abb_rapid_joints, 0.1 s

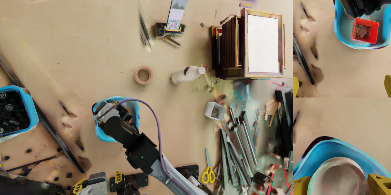R joints 46 119 102 -35 0 0, 382 240 144, 43 43 -79, 71 -70 1, 60. L joints 45 65 81 -85 18 35, 185 265 269, 46 3 -89, 11 -99 2, 93. Camera 442 216 723, -1 -23 -97, -2 -97 23
T_ROB_R: MoveAbsJ [46.1,119.2,101.8,-34.7,0.5,0.2], vmax, fine, tool0;
T_ROB_R: g_MoveTo 59.6;
T_ROB_L: MoveAbsJ [45.0,65.3,81.4,-84.7,17.7,35.1], vmax, fine, tool0;
T_ROB_L: g_MoveTo 92.8;

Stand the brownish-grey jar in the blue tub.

T_ROB_R: MoveAbsJ [46.0,117.4,99.2,-31.0,0.7,0.5], vmax, fine, tool0;
T_ROB_R: g_MoveTo 18.6;
T_ROB_L: g_MoveTo 93.0;
